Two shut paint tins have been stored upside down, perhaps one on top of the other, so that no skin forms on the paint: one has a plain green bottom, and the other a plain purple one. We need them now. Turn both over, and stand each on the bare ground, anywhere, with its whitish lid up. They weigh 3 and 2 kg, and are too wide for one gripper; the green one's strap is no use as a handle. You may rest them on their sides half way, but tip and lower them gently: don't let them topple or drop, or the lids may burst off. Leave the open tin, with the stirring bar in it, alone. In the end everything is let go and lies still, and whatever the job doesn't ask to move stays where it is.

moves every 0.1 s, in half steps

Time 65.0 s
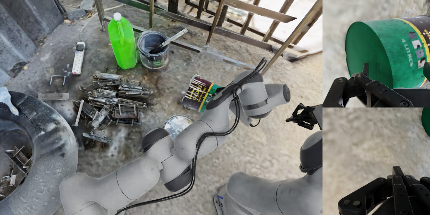C568 R652733330448585507452464580000e607615259 L574742360450582529428443540087e507678277

R500502496 L500512496494502498500
R500502496 L500512496494502498500
L500510498
L498506502
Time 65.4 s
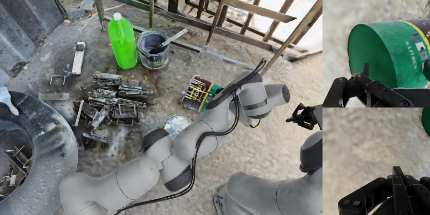C568 R652733330448585507452464580000e607615259 L574743359451583527428444541087e507678277

L500500504
L500498504
L502496504
L502496502
L502496502
L502496504
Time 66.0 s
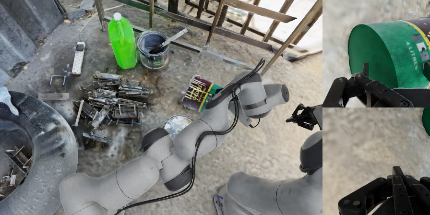C568 R652733330449585507452464580000e607615259 L574744359451583527428444541087e507678277

L500496504
L500496504
L500496504
L500496504
L500496504
L500496502
